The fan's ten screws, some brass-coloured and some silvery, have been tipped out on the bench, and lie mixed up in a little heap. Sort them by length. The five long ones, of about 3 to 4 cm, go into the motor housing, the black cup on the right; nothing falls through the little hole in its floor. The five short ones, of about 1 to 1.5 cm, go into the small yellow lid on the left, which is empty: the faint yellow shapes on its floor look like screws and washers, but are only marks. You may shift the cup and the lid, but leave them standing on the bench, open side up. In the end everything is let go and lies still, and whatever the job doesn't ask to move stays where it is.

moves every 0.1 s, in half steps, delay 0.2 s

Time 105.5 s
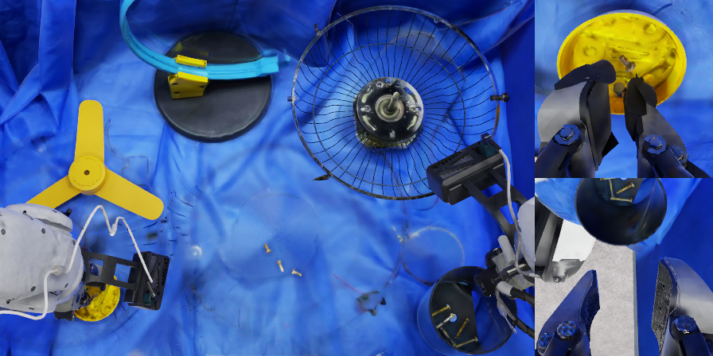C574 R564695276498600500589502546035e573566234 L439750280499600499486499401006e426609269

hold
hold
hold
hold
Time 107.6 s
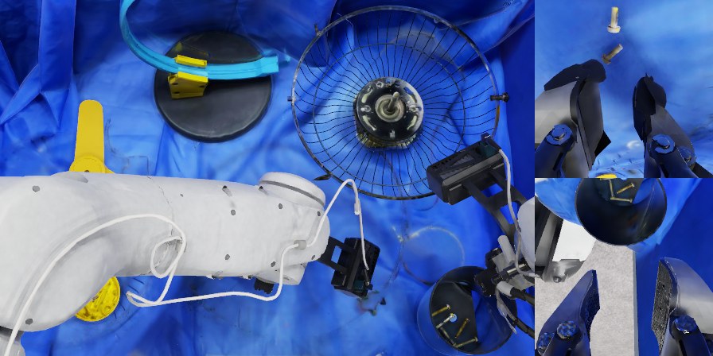C574 R564695276498600500589502546035e573566234 L505748288499600500468500405016e457624272

L496502500
L496502500
L496502500
L496500500
L496500500
L496500500
L496502500
L496502500
L496500500
L496500498
L496500500
L496500500
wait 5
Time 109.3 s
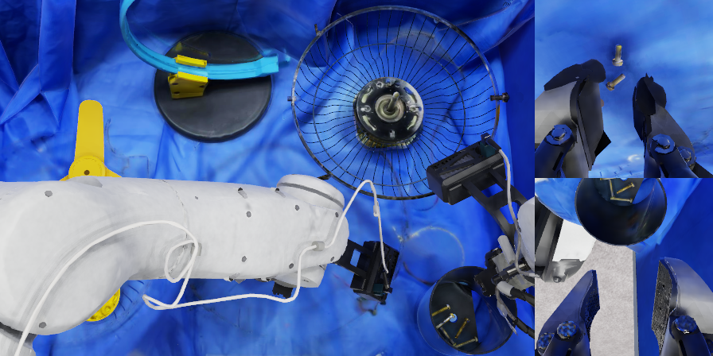C574 R564695276498600500589502546035e573566234 L509747287500600500469500405016e459626271

hold
hold
L502510498
L506520499
L506528499
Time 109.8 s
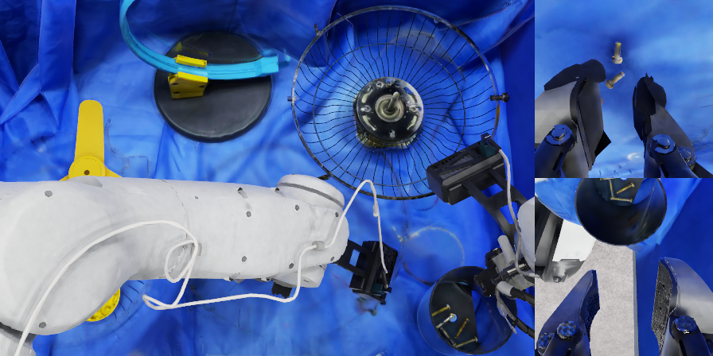C574 R564695276498600500589502546035e573566234 L509748287500600500469499405016e459626271

L504528499
L504524497e490538501
L504522497e484536500
L500516496
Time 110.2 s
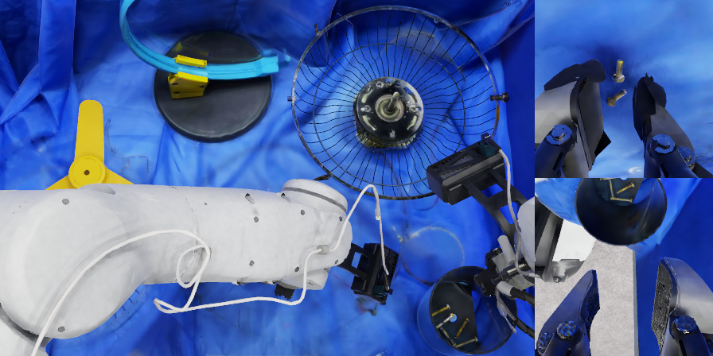C574 R564695276498600500589502546035e573566234 L510752287499600500469500405016e460630271

L500510500
L500504502500500500484
L500504502502500500484
L498502500502500500494
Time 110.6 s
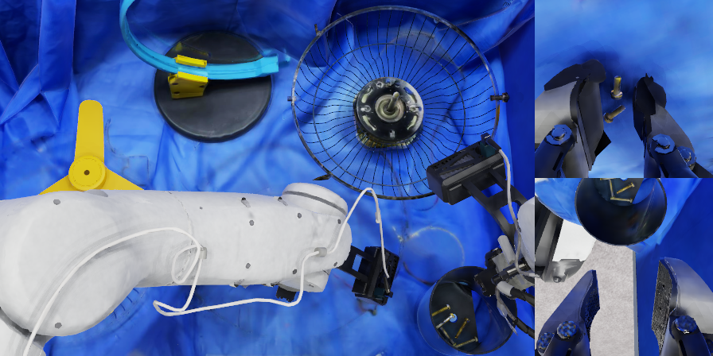C574 R564695276498600500589502546035e573566234 L510754287499600499469499405011e459634271

Le494508501
Le494508501
hold
L500486500
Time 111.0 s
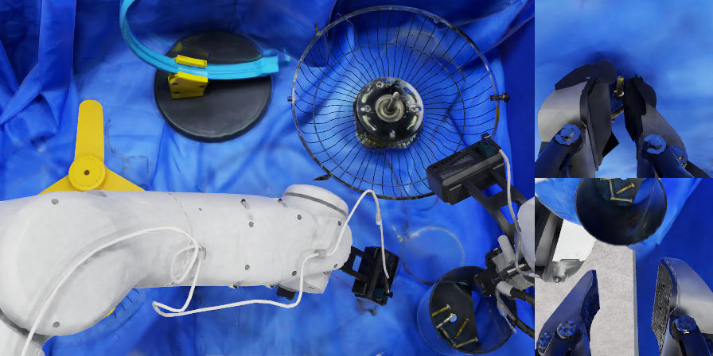C574 R564695276498600500589502546035e573566234 L510755287499600500469500405005e458634271

L500470500
L500440504
L499422506
L501446508e479470505
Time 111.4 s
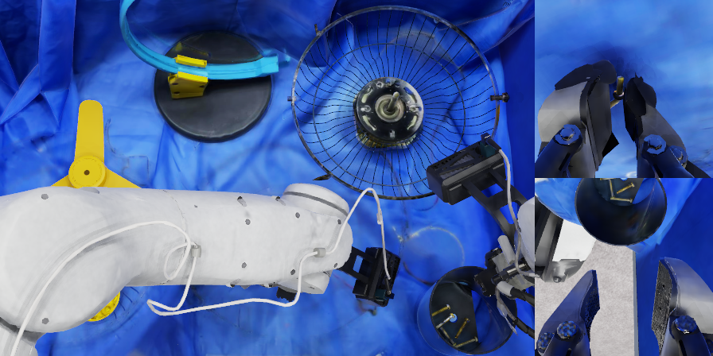C574 R564695276498600500589502546035e573566234 L510751286499600499469499405005e457632271

L501480506e488496502
hold
hold
hold
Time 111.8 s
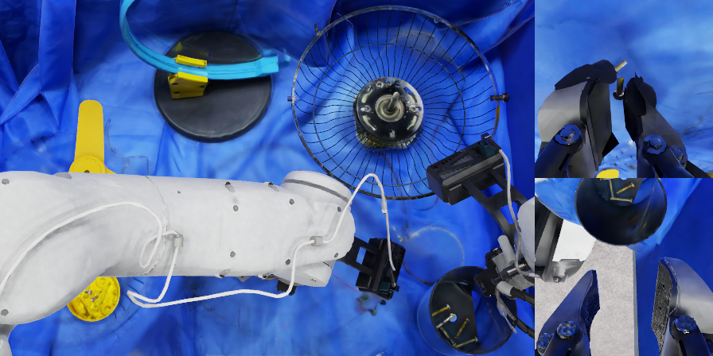C574 R564695276498600500589502546035e573566234 L510742287499600500469500405005e453627272

hold
L488504497498496500497e496496501
L451514492492480499497e479486503
L403524488488458499497e457470505
L356528492490440499497e437458502
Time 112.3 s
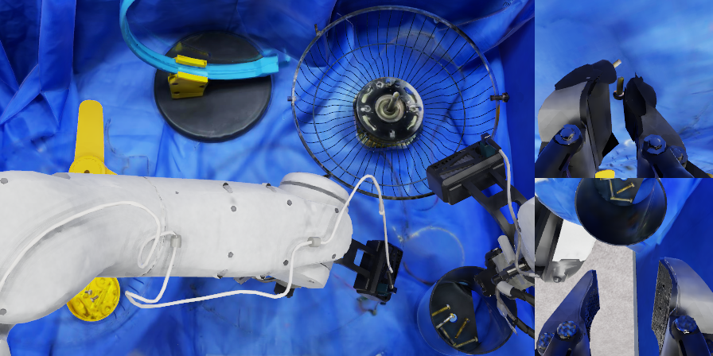C574 R564695276498600500589502546035e573566234 L508743285499600498472498404005e452626272

L326526490494426501497e426448499
L307516492498416504497e420446492
L306506492505414507497e421446486
L315498493511422509497e430452481
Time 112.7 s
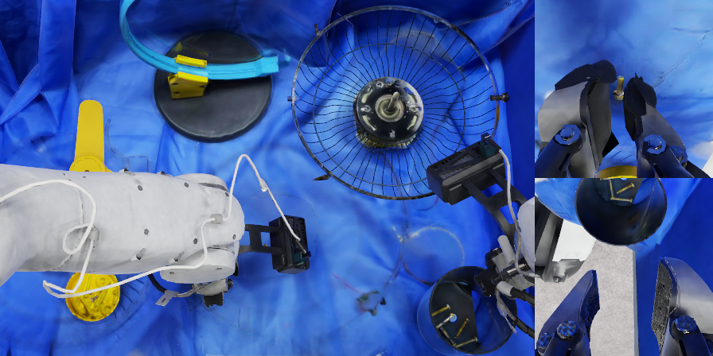C574 R564695276498600500589502546035e573566234 L480749282503600492518491402005e440618272

L350494487509438509497e444462481
L404492492507462507497e467476488
L462494499504486502497e487488494
L493498505
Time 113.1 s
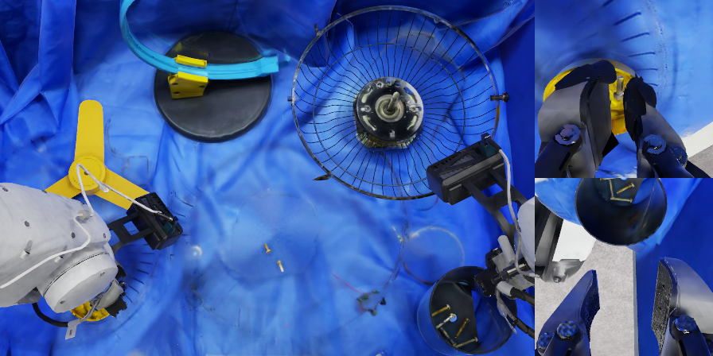C574 R564695276498600500589502546035e573566234 L449749279500600497561497421005e427610269

L501498506
L501498506
L501498506
L501498506
L501498506
L501500504
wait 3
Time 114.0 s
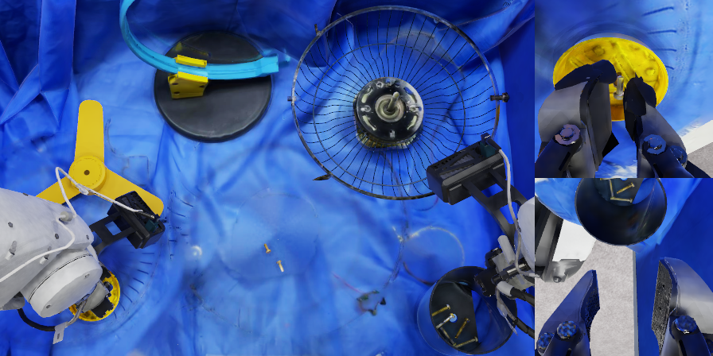C574 R564695276498600500589502546035e573566234 L444748279499600498566499425005e426609269

L502510502
L500520502
L500516498500500500514
L500506498500500500513
L500502500502500500510
hold
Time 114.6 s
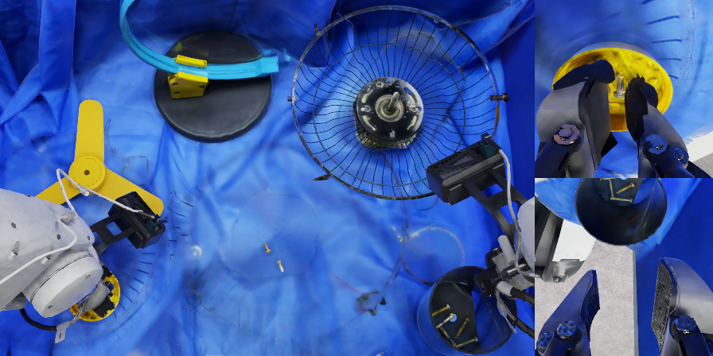C574 R564695276498600500589502546035e573566234 L444751279500600499566499425011e426611269

hold
hold
hold
L510474499498488500500
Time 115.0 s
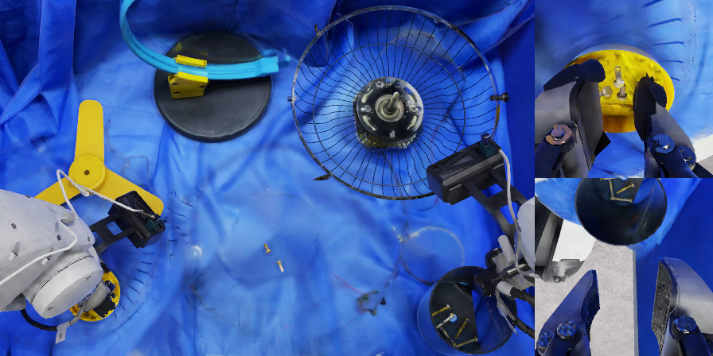C574 R564695276498600500589502546035e573566234 L444751280500600500566500425017e426610269

L520448502498476500500
L515458508500484500500
L505484505
L498498498
L496498498
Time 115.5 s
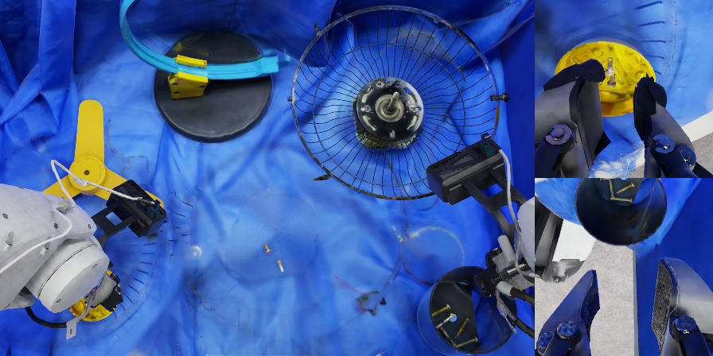C574 R564695276498600500589502546035e573566234 L447745280501600499574499432017e425606268

L496498498
hold
hold
L501500504502498502500e504500500
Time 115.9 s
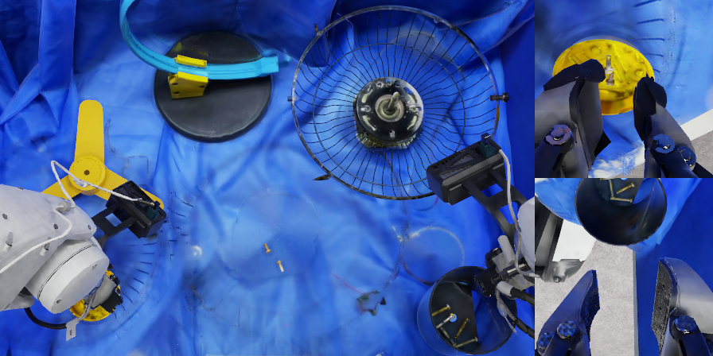C574 R564695276498600500589502546035e573566234 L447744280500600499574499432017e425606268

L510502515504492500500e510504503
L527504530506486499500e517508506
L541506545510480499500e525514509
L556508555512474498500e533520512
L567510557512470498500e539524513
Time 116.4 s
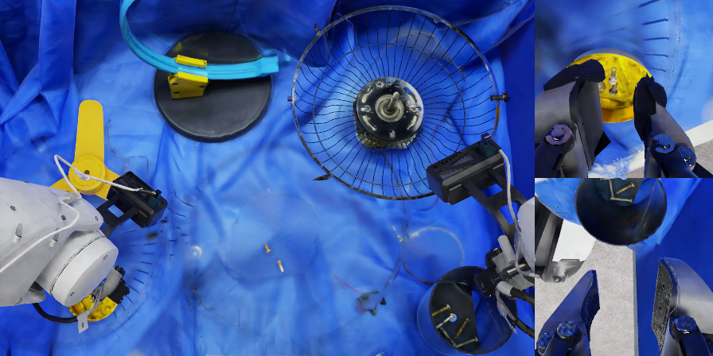C574 R564695276498600500589502546035e573566234 L450745284499600502579502439017e427607268

L576510556512466498500e545526514
L585508549511462495500e549528512
L590508541509460495500e549530510
L595508530505460495500e549532508
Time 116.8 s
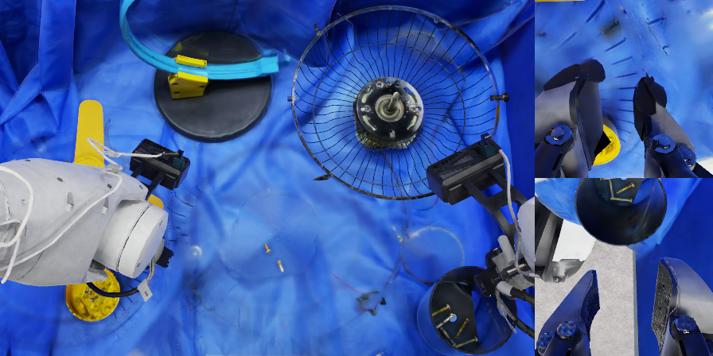C574 R564695276498600500589502546035e573566234 L462746294498600509592505461017e435612271

L599508514501460494500e550534506
L596506502497462494500e550532504
L594506492493464495500e546530502
L587504485493468495500e542528499
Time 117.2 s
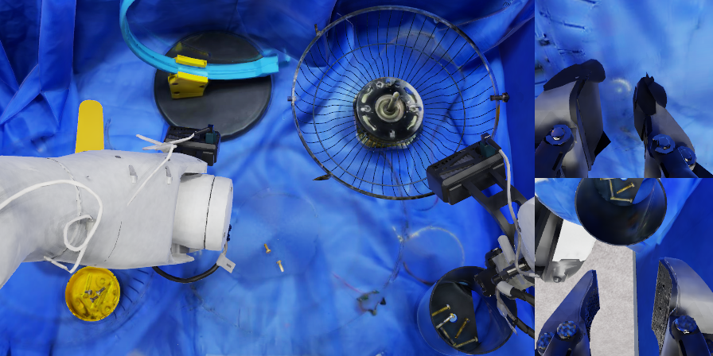C574 R564695276498600500589502546035e573566234 L480747299498600510600503492017e444617272

L579502478491474495500e536524499
L565500476490478497500e531520498
L551500480492484497500e523516497
L532502488496492498500e514510498
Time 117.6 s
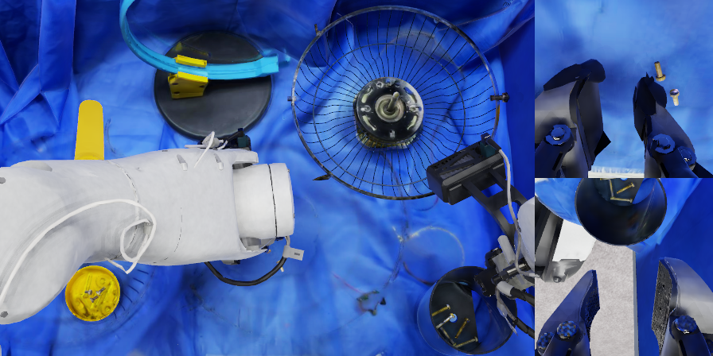C574 R564695276498600500589502546035e573566234 L496747295499600502599500514017e452622272

L512502498e506506499
L504502502
hold
hold
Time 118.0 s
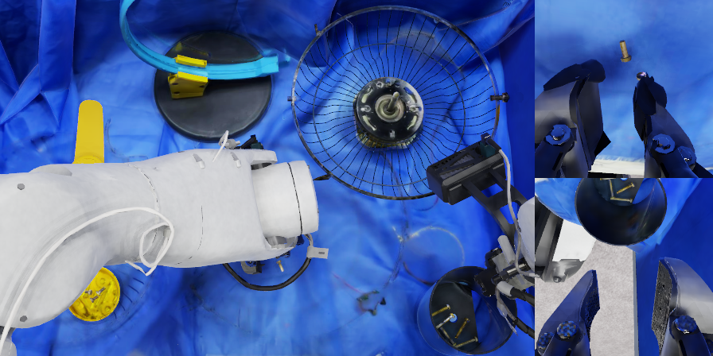C574 R564695276498600500589502546035e573566234 L502747292501600498598500520017e455624272

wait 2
L503510504
L505520507
L503526504
L502526500
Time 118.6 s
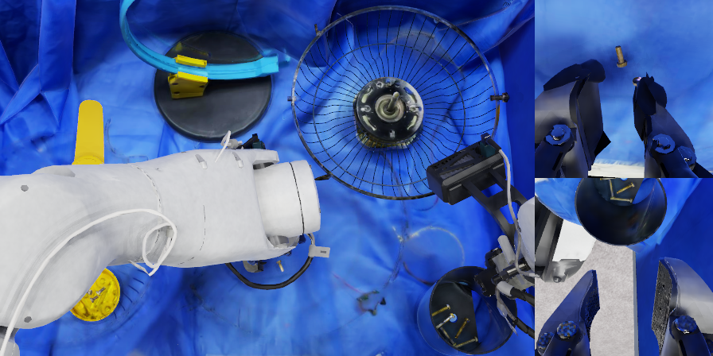C574 R564695276498600500589502546035e573566234 L502748293501600499598500520017e455625272

L500522498
L500520496
L500514496
L501510494
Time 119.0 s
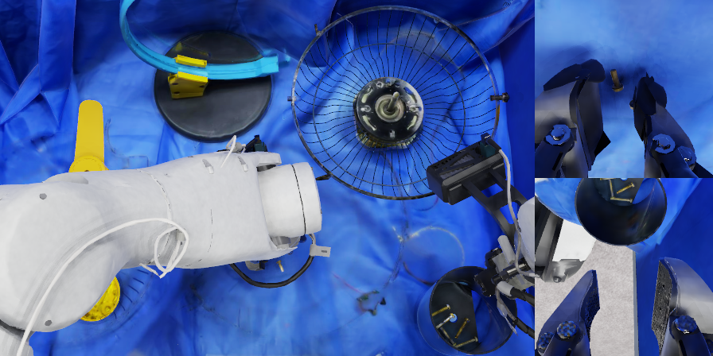C574 R564695276498600500589502546035e573566234 L503753294500600500598500520017e457629272

L500504496500500500484
L500502496500500500484
L500502498500500500493
hold
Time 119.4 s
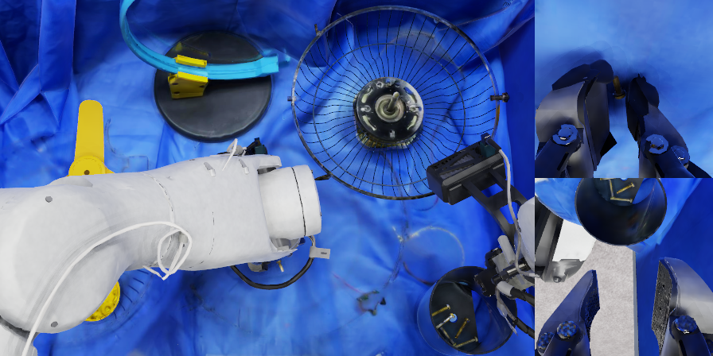C574 R564695276498600500589502546035e573566234 L503754294500600500598500520007e457630271

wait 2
L500484498
L500468500
L499438506
L497420508
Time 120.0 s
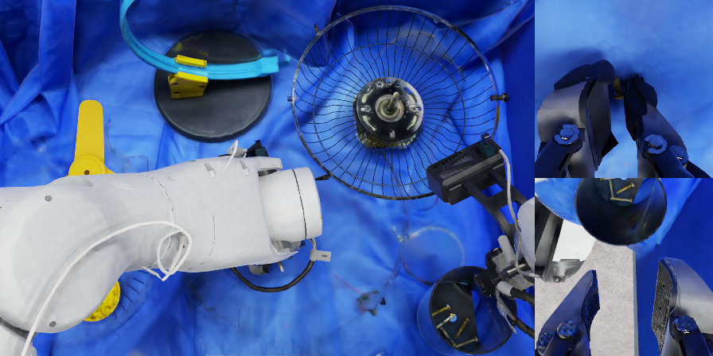C574 R564695276498600500589502546035e573566234 L503754293500600499598500520006e457630271

L499444508
L501478506
hold
hold
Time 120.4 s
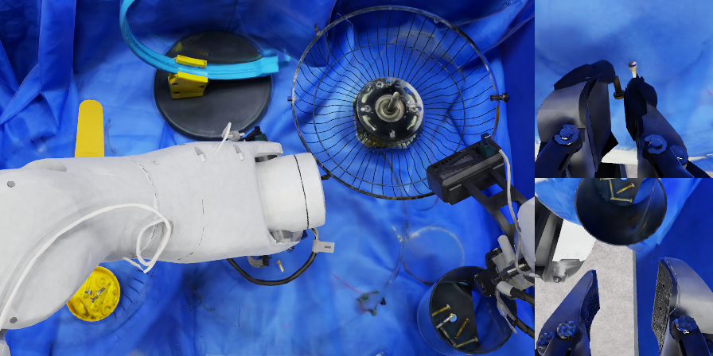C574 R564695276498600500589502546035e573566234 L503742293500600499598500520006e454620272

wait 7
L479504503e492496501
L429516507504498502496e469488502
L360526507505496507496e443476503
L307530492503494506496e421466500
L285526465501488504496e410460493
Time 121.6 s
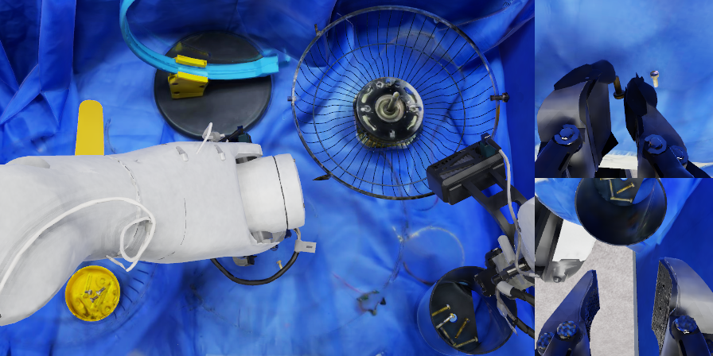C574 R564695276498600500589502546035e573566234 L494744294500600501598500521006e450618272

L292518436498482504496e409460487
L323508413494480499496e416464481
L371500415495482495496e432472481
L423498440494488497496e457482487
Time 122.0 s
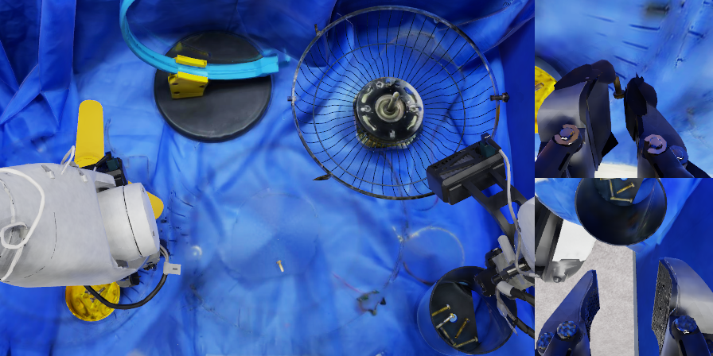C574 R564695276498600500589502546035e573566234 L455749287499600502595500530006e434611271

L469498474e483492494
L495498495
hold
hold
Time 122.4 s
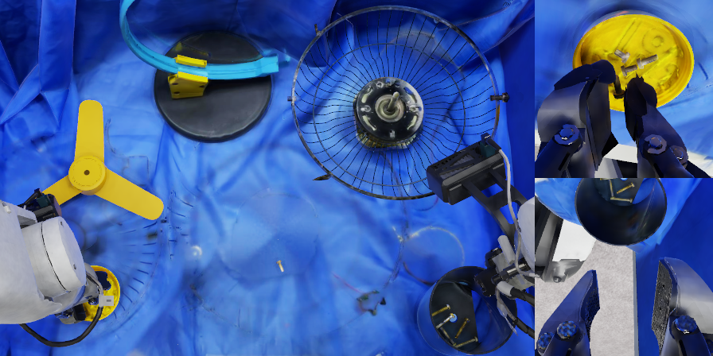C574 R564695276498600500589502546035e573566234 L442748277500600499593500537006e425608268

hold
L500510498
L500520498
L500518498500500500514
L500508498500500500512
L502502500500500500509
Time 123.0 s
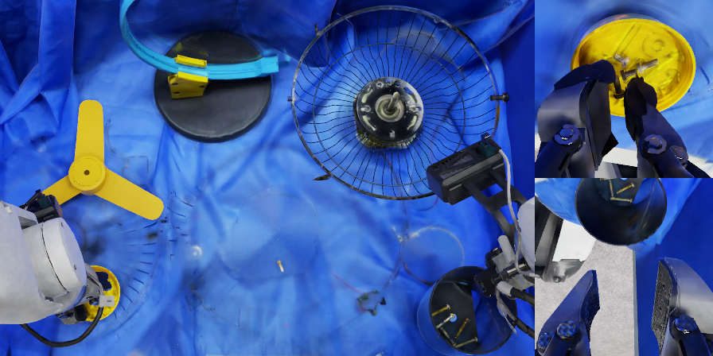C574 R564695276498600500589502546035e573566234 L441750277501600499593500537006e425609269

hold
hold
hold
L510476501500512500500
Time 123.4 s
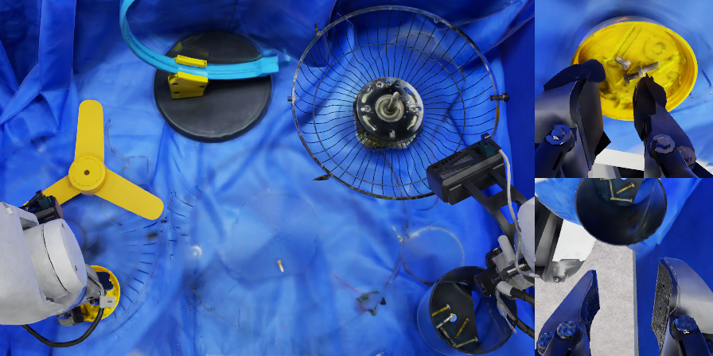C574 R564695276498600500589502546035e573566234 L442750277501600499593500537016e426609269

L520450502500524500500
L514460502500516500500
L504484500
L499498496
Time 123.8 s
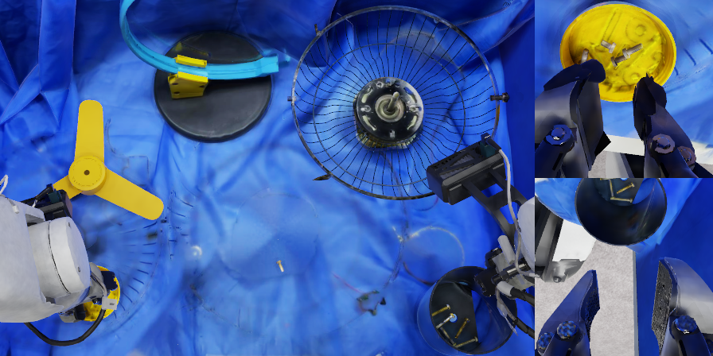C574 R564695276498600500589502546035e573566234 L444745278501600500596499529016e427605268

hold
L511502507500504502500e508504503
L545510530501510504500e531518512
L600520555503518506500e558538521
